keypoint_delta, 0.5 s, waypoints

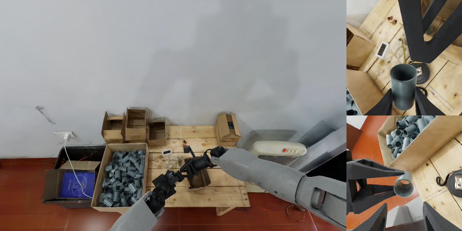R 45 846 281, -82 55 -19, 30 68 66, 42. L -14 873 262, 25 72 65, 62 39 -68, 26. Base. Camera 1084, 1 80 60, 100 -1 0

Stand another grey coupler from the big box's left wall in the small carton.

R478507500498497497500503503 L500500500494496507506504493 B500500500
